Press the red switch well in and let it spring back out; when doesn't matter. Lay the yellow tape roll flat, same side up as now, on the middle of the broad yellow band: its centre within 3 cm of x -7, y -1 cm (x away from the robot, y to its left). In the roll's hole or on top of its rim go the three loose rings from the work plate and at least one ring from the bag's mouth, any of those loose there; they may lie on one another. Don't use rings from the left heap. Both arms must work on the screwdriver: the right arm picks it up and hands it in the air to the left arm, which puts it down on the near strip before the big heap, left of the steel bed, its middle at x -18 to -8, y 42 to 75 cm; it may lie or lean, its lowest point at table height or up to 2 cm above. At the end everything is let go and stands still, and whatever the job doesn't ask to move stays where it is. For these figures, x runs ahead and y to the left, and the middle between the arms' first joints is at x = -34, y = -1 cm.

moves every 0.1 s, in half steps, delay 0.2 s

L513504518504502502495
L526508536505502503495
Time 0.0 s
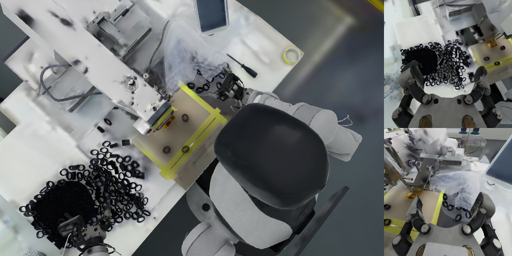C581 R518778342418522553553497585121e640758271 L407751211464560572589498546120e493753141

L539512551508504503490e535498488
L542510559510504505492e537494484
R513512512495502494495 L545520556505504503489
R528526523490502488495 L547518557508506503492
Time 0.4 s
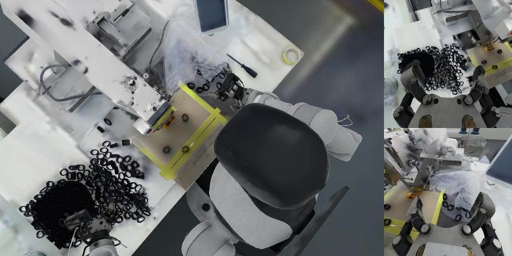C581 R518778342418522553553497585121e640758271 L410751218463555575589498546114e496755141

R540532534488504484490 L545514559511506504489
R545534537490504482492 L544514560511504504492
R547536539487504482488 L544514560511504504489
R547538539486504480492 L544514560511506504492
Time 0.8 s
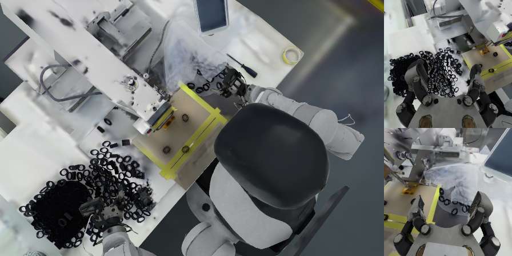C581 R523782346420531552554499584114e641757272 L418754228463550578590498543101e503757143

R545538540489504481489 L544514560510506505489
R544536542489506481493 L545514562508506503493
R545536540487506482489 L548512562511506504489
R544534542487504482492 L546510560511504504492
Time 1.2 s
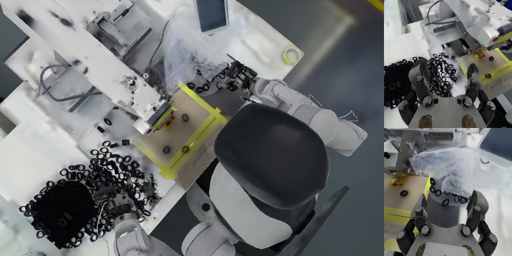C581 R532790353427546550556499583101e643755275 L426757239463544582591499541088e510762148

R546536542487504482489 L548510559510504502489
R545534543488504484493 L548508559510506502493
R545536540488504484490 L547508557511506504490
R545538540488504484493 L545510559511504504493
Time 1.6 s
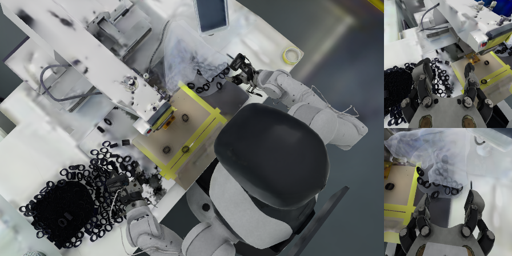C581 R542799361437562547559500581086e644755282 L435760252464537586592500539074e517765154

R542540540487504482489 L545510562510504502490
R541538539487506482492 L544508560510504502493
R525520526492504488495 L527504538507504499495
R521518521494502490492 L520506533
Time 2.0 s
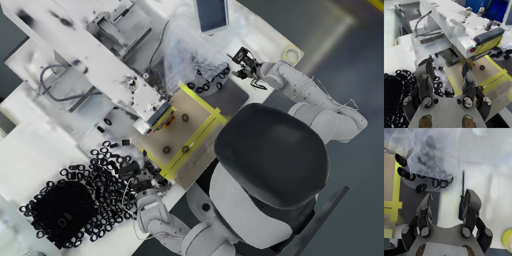C581 R551808368446573542561500579074e644755289 L443762264465530589593501536063e523767159

R521522521494502490493 L516508534
R521524521494502490495 L518506537
R515518514493502492500 L513504528
R512514511495502494495 L510502523
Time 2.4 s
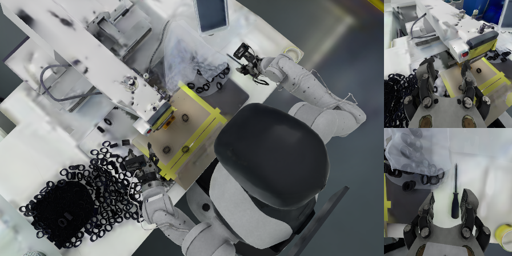C581 R556812372453579539563499578064e643754294 L447763270466528590594500535060e525768162

R511512509496502495495 L507502520
R509510508496502495500 L507502518
R507508508 L505502515
R505508506497500497500 L505502512
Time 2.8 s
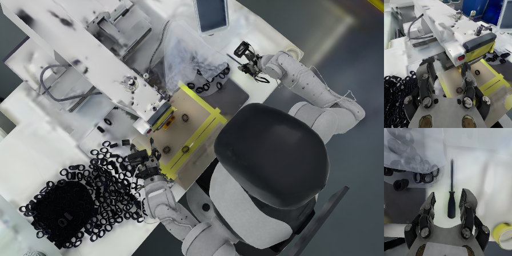C581 R558815375457583537564499577060e642754297 L449764275466528590594500535060e524769165

R507508505 L503502510
R505506506497500497500 L503504510
R505506506 L502502511
R503504503 L502500509
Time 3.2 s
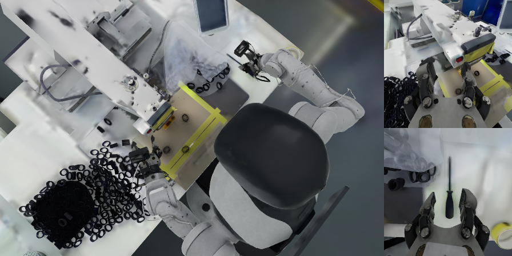C581 R560817376459584535564499577059e642754298 L449764277466528590594500535060e524769166

L501500504
hold
hold
R499504498 L498504504
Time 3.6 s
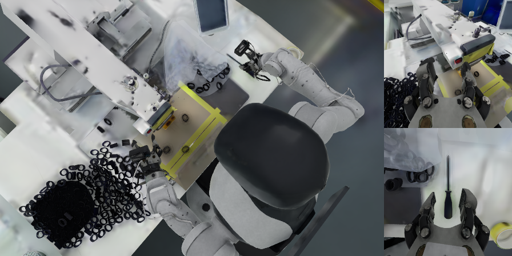C581 R560817376460584535564499576059e642754299 L450764278466528590594500535060e524770167

R499506498499500498500 L495506507
R500508500 L495504510
R500506503 L497502505
R501506502 L498504507
R500508500 L497506508
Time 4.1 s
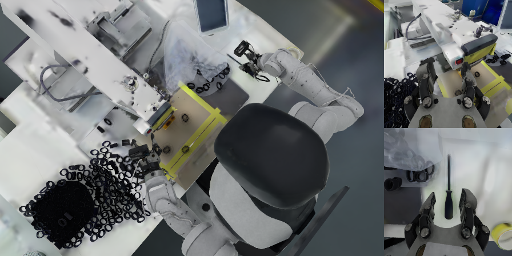C581 R560818376460585534564499577059e641754299 L449765279466528590594500535060e523770167

R500510500 L495506510
R499512498 L495504507
R498510501 L497502505
R500510500499500498500 L497502505
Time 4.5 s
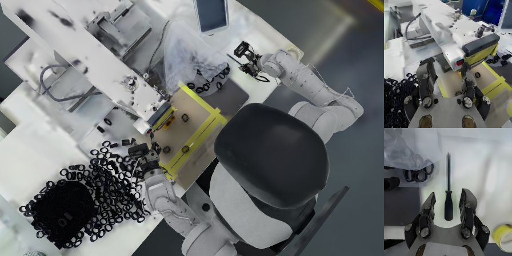C581 R560820376460585535564499577059e641754299 L448766280466528590594500535060e522771168

R500506500 L498502504
R498506501
R500508503 L500500503
R501510502
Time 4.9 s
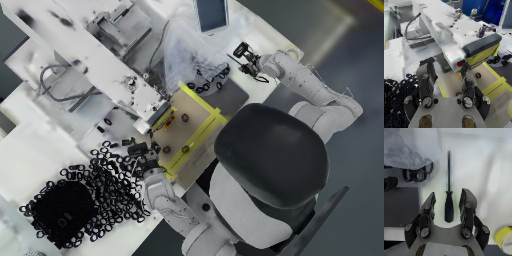C581 R560822376461585534564499577059e641755299 L448767281466528590594500535060e522771169

R500508500
R500508500 L498500501
R498510501 L497502503
R498510501 L498502504
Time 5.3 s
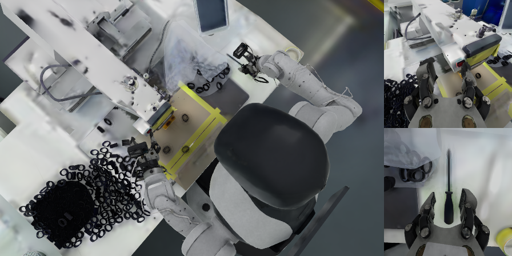C581 R560824376461585534564499577059e640755300 L448767281466528590594500535060e522771169

R500506500500500500460 L498502504
R500504500500500500460 L498500504
R498502501500500500460 L497502503
R498500501500500500473 L497502503
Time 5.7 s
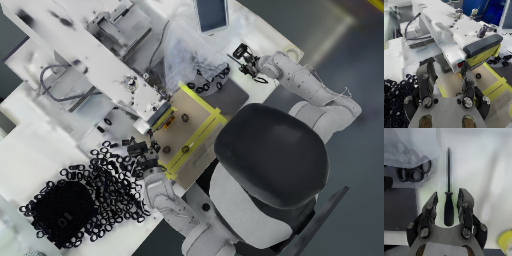C581 R560825376461585534564499577038e640755300 L447767282466528590594500535060e521771170

R500500500500500500480 L498502504
R500500500500500500480 L497502505
R500500500500500500480 L497502505
L500500500
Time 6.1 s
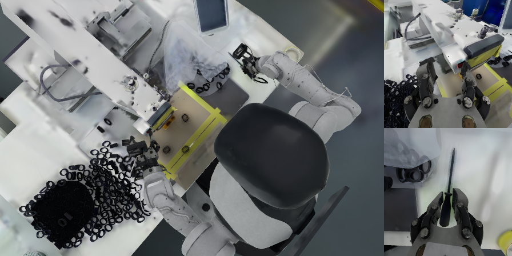C581 R560825376461585534564499577021e640756300 L447767282466528590594500535060e521771170

hold
L502500499
L502500496
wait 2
R500484500 L507488489
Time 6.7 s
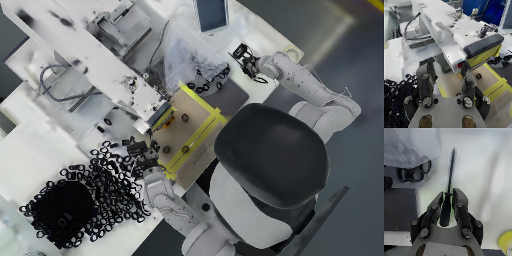C581 R560825376461585534564499577021e640756300 L447767282466528590594499535060e521771170

R500466500 L511480480
R497456503 L513480478
R500460503 L510486481
R498468501 L508488485
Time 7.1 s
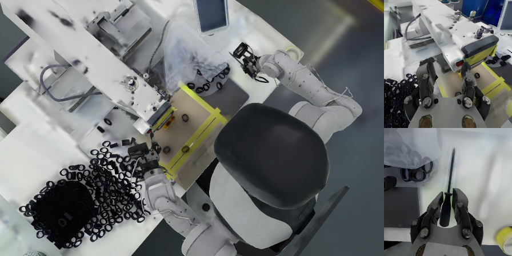C581 R560822375461586534564499577021e640755300 L449765280466528590594499535060e522771168

R498474501 L507490489
R498478501 L503494495
R498482501
R498484501
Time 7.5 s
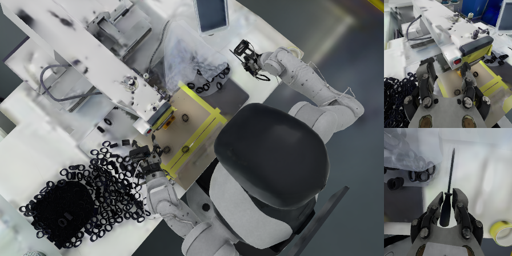C581 R560816376461586534564499577021e641754300 L450763278466528590594499535060e524770167

R500486500
R500486500
R498488501
R498488501
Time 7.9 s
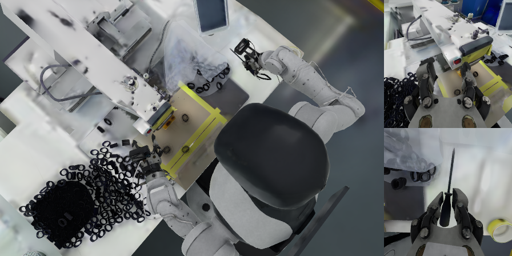C581 R560813376461586534564499577021e642753300 L450763278466528590594499535060e524770167

R498492501
R497496500
hold
hold
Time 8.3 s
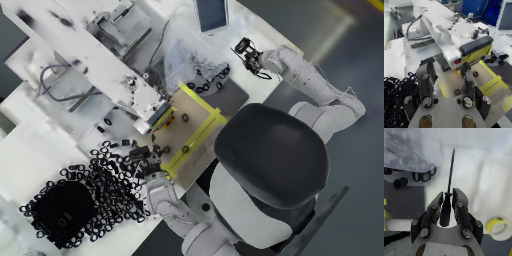C581 R560812376461586534564499577021e642753300 L450763278466528590594499535060e524770166

R490492479495500504490
R480484459491502508490
R476474444491502511490
R476468441489502512490
R475466440488502513490
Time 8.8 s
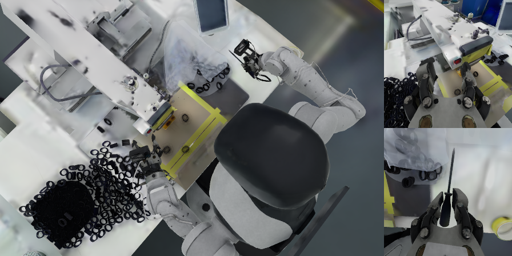C581 R558810371458586531565504576021e642753298 L450763278466528590594499535060e524770166

R475464443488502513490
R470470441488502513490
R468476441488502513490
R464484436488502513490
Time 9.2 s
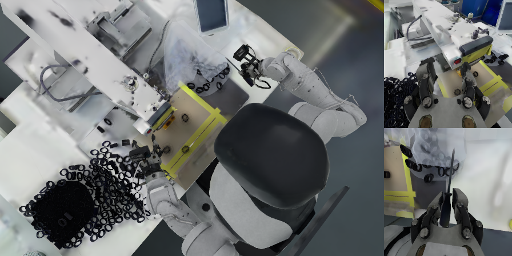C581 R553804359451584524565516574021e643754292 L450763278466528590594499535060e524770166

R461492436488502510490
R458498436488500510490 L520516499497500490500
R457502437489500512490 L537530497494500481500
R455506438489502512490 L552540500495500473500
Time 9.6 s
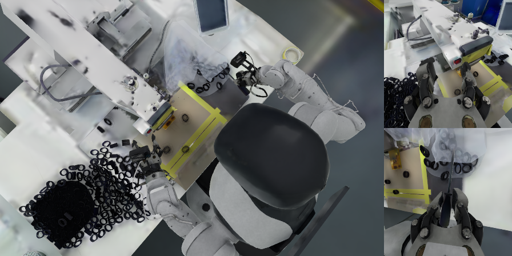C581 R546801347445582518565528571021e642756287 L451763277467529590594499535060e525769166

R455510438488502510490 L558544500494498471500
R455512441489500509490 L561546500492498470500
R453510443491500511490 L561544500494498468500
R451512442491500511490 L561544503494498468500
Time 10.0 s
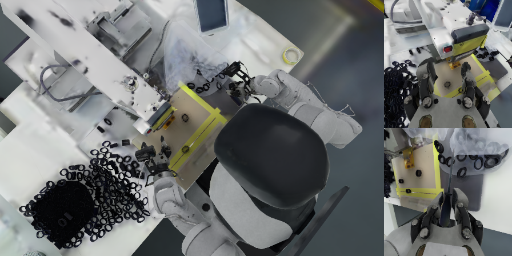C581 R538802336440579513563537568021e641758283 L459770277471537588592486536060e530768166

R451512442489502509490 L562544505494500468500
R450512445489502509490 L564542503494500468500
R450512445489502512490 L564544503491498468500
R450512445491502511490 L566542504491498468500
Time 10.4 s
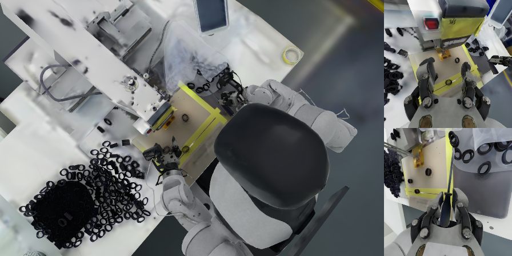C581 R528805324435575508561546565021e637761279 L472780277480548585586467539060e538765166

R450512445489500509490 L566540504494500468500
R447510445488500510490 L568540502493500467500
R449510449488502510490 L567540501491498468500
R447510448488502510490 L568538502494498468500
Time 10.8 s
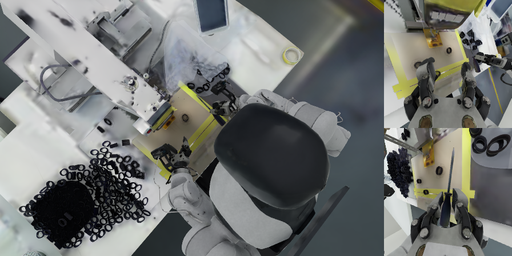C581 R518807313429571504558555561021e633765275 L484788277491556582577451542060e544762167

R449508449489502509490 L567538501494498468500e508490491
R469506466494500505490 L543526500494500481500e494498487
R474504472494500505490 L537524500495502485500
R472504474495502507490 L535524501496500483500
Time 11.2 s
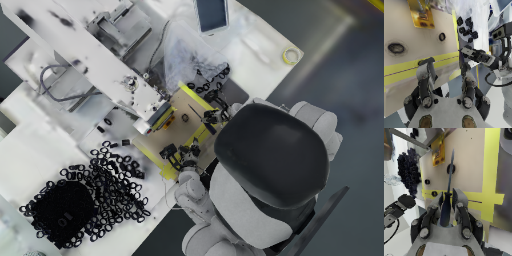C581 R509809304425567500555562556021e628768271 L495795277501560580565439545060e547760167

R470502471492502507490 L537526500494500481500
R478502477494500505490 L528518502497500487500
R483500483 L525514502498500489500e492502491
R484502485497500503490 L523512502497498490500e490502488
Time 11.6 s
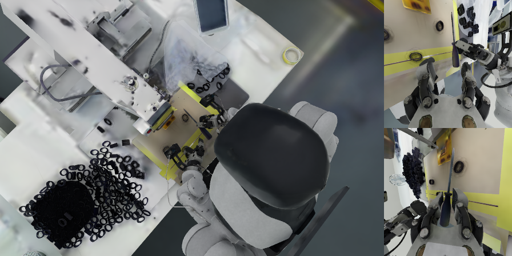C581 R503810299423563498553566553021e625769268 L502800276509563577558434547060e548759167

R485500486 L517512501498500494500
R489500491497500503490 L514508504500500494500
R491500492 L513508502498500494500
R491502492 L511508501
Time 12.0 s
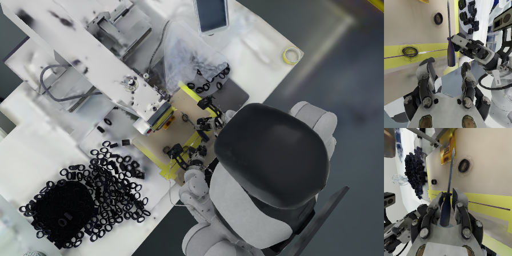C581 R501810296422562496552568552021e623770267 L506802276512563577554431549060e547759166

R491500492498502501490 L513506502499500496500
R491500492 L513508502500500494500e492502494
R495500494498500501490 L510506502e489504493
R497502497 L506506500
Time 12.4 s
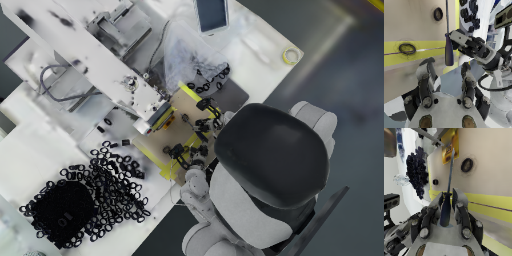C581 R499810294421561496551569551021e622770266 L508803276513564576551430549060e547759165

hold
hold
hold
hold
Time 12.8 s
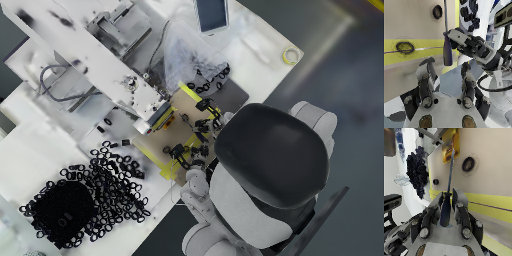C581 R499810294421561496551570551021e622770266 L508803276514563576551429549060e546759164

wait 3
Re500500497 L498500501499500498494e486506493
L500508513499500498494
L500516524
L503512521
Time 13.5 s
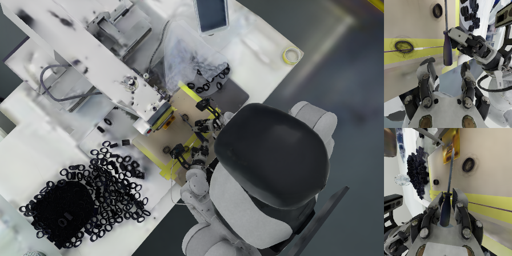C581 R499810294421561496551570551021e622770266 L509804277515564576550429550057e545760164

Re502498499 L501504510e486508499
L501506510
L500512513
L503512516
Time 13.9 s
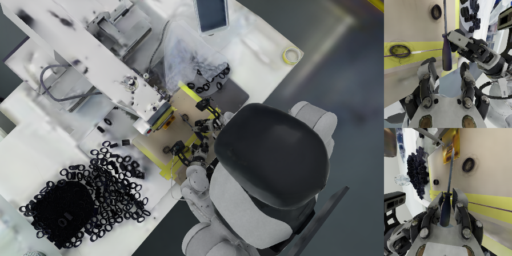C581 R499810294421561496551570551021e622770266 L509806280515564576550429550055e543762166

Re502498499 L501506510e486508499
L501502504
L501504504500500500495
L502506509500500500495
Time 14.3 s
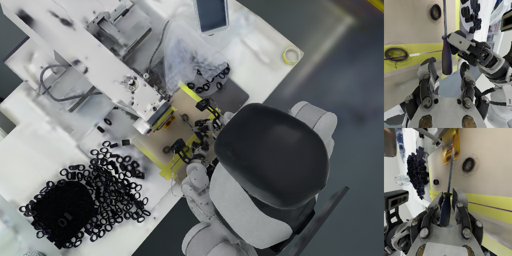C581 R499810294421561496551570551021e622770266 L509808282515564576550429550055e541763167

L502506509
L501506510
Re503500500 L500504506e487506498
L500504506
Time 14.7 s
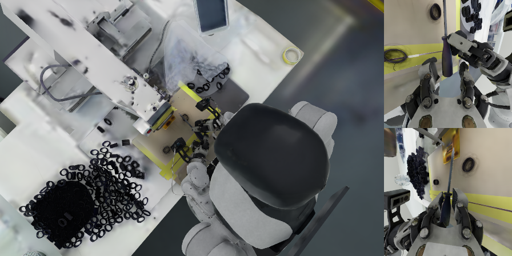C581 R499810294421561496551570551021e622770266 L510809283515564576551429550051e540764167

L501504504
L503502503500500500460
L501500502500500500460
L500500500500500500461
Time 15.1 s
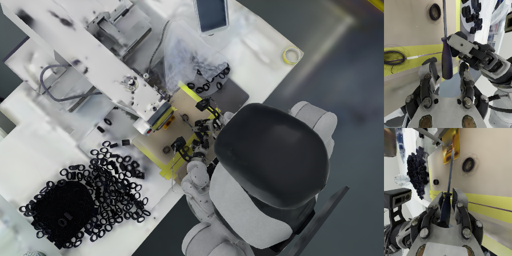C581 R499810294421561496551570551021e622770266 L510810284515564576551429549045e539765167

L500498500502500499472
L500498500502500499472
L500498500500500500472
hold
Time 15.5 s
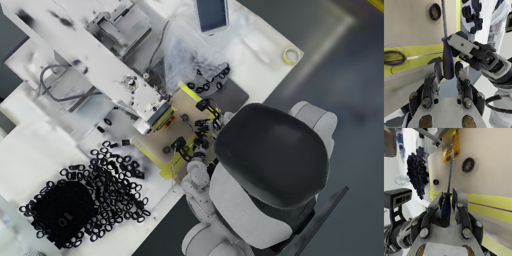C581 R499810294421561496551570551021e622770266 L510810284515563576551429549028e539765167

hold
R500498500500500500536
R500498500500500500536
R500498500500500500530
R500498500500500500510
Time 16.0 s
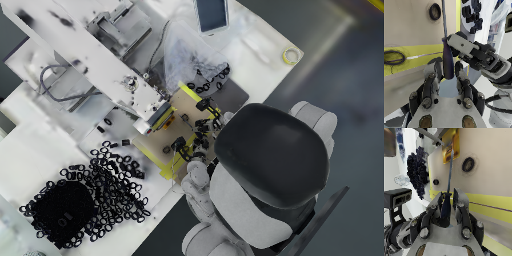C581 R499810294421561496551570550035e622770266 L510810284515563576551429549028e539765167

R518486500 L483500483496494501490
R537472503 L466500466491490502490
R554472514502502499500 L451502452490486503490
R559478523502504496500 L447502448490484503490
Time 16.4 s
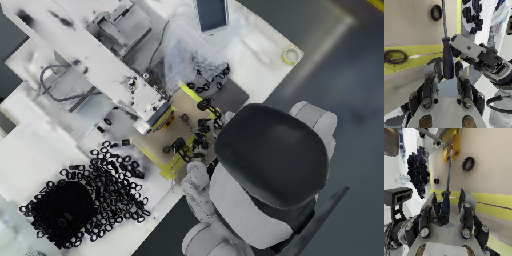C581 R500809294421561495551570551055e623770266 L509809284514564576550430550028e539764167

R561492534502506493505 L445502445488482505490
R559502541503508492505 L445500445488482505490
R559508547505508490507 L445500445488484505490
R558506546505508490500 L445502445488484505490
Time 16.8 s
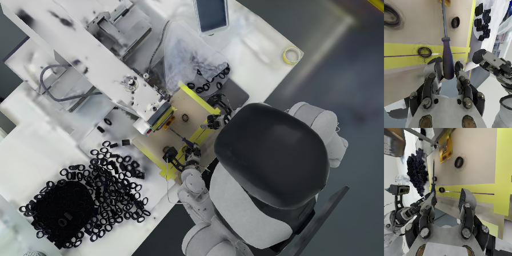C581 R512805299422563499554568550058e632764265 L498809273503570571545436562028e540762162

R557506548507508489505 L443500443488482505490
R558506546505508488500 L443500443488482505490
R558506546504508489505 L445500445488484505490
R556506547505508490500 L445502445488484505490
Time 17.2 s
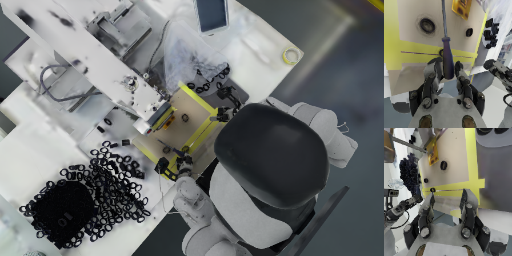C581 R521806307426567504560563549064e637760264 L489809264495575566540441570028e541760160

R557506548505508490506 L445502442488482505490
R559506547505508490500 L446500441488482505490
R559506547505508490505 L449500441488484505490
R558506546505508490500 L449500441488484505490
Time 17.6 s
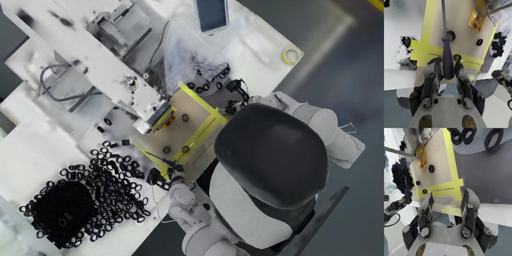C581 R532807316431572510567557547070e640756264 L478809253485579559533448579028e541759158

R559506547504508489505 L449502438488484505490
R560506546504508489500 L449502438488484505490
R562506547507508489506 L451502437490484503490
R560506546507508489500 L452502435490484503490
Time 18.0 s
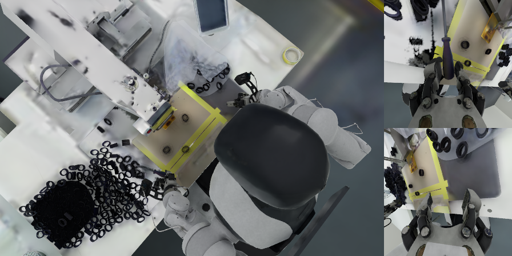C581 R545808326438576516574551545076e643752263 L467809240476583550525456586028e541758156

R560506546504510489506 L455502433488484505490
R560504546504510489500 L458502433488484505490
R560504546504508489505 L460502432488484505490
R560504546504508489500 L460504432488482505490
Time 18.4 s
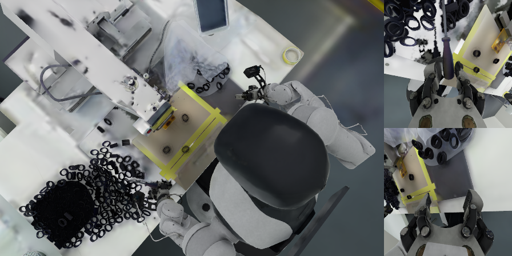C581 R556808335444580523580544542083e645750263 L459809228469586541516463591028e541757155

R560504546505508490505 L461504430488482505490
R560502546505508490500 L463504429485482505490
R562502544504508489506 L464506428485480505490
R560502546504508489500 L466506429487482503490
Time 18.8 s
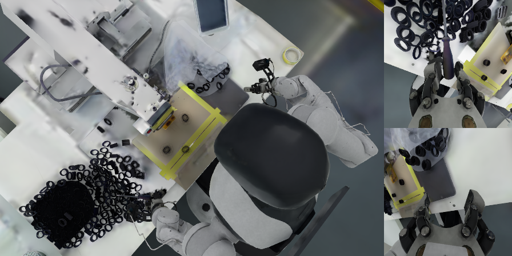C581 R566809343450582527584538539088e646748264 L452809217463587532508469595028e542756154

R560502546505508490506 L466508426487480503490
R561502543505508490500 L465508425485480505490
R561502543504510489505 L464508428487480506490
R562502544504510489500 L464508428487480506490
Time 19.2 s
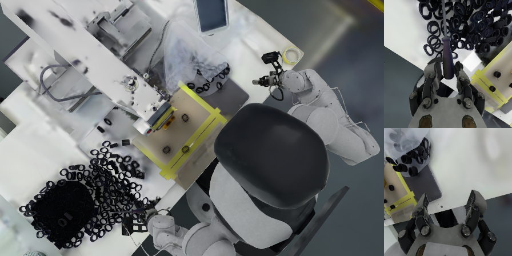C581 R579809353458585533589530535095e648747266 L444810202457589517495479598028e541756153

R560502546505508490505 L466510429485480505490
R560502546505508490500 L464510431485480505490
R559502547505508490505 L461510433488482505490
R559502547505508490500 L460510432488482505490
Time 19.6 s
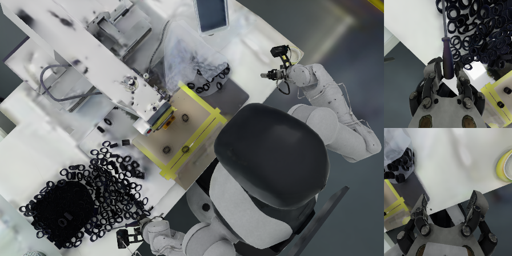C581 R589810360465586537592524531100e649746268 L439812190453588504484487598028e540757153

R557504548505508490505 L459510430487482506490
R559506550505508490500 L459510430488482505490
R556508550505508490506 L462518438487482503490e478524524
R556508550504508489500 L463526445487482503490e480528533
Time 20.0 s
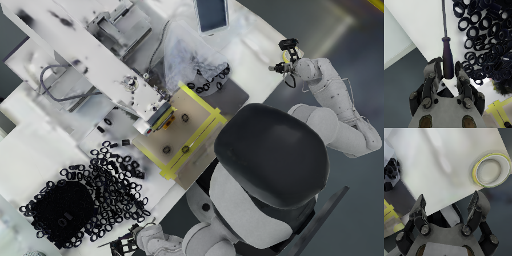C581 R602811370474587542595516526106e649746272 L430814176450586490471495596028e536760154

R554510551504508489506 L475538468496490501490
R551510551505508490500 L482538476
R533508532505506493500 L494526484
R526506528503504495500 L497522487
